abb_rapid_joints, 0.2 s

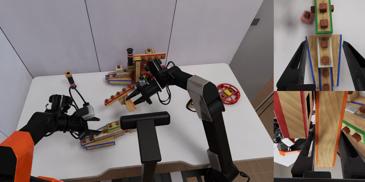R joints 31 123 -105 40 62 60, 305 23 151, -26 88 -40, -34 -47 -81, 31. L joints -14 79 -51 30 -42 55, 215 161 126, 18 -74 -65, -98 -20 -4, 53. Camera -175 45 830, 62 -7 -78, -11 -99 0
T_ROB_R: MoveAbsJ [30.7,123.0,-105.0,39.8,61.9,59.7], vmax, fine, tool0;
T_ROB_R: g_MoveTo 31.2;
T_ROB_L: MoveAbsJ [-14.1,79.4,-50.8,29.7,-42.0,55.0], vmax, fine, tool0;
T_ROB_L: g_MoveTo 53.4;

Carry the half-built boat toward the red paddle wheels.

T_ROB_R: g_MoveTo 0.0;
T_ROB_L: MoveAbsJ [-15.8,79.6,-45.1,21.3,-41.3,49.8], vmax, fine, tool0;
T_ROB_L: g_MoveTo 53.5;
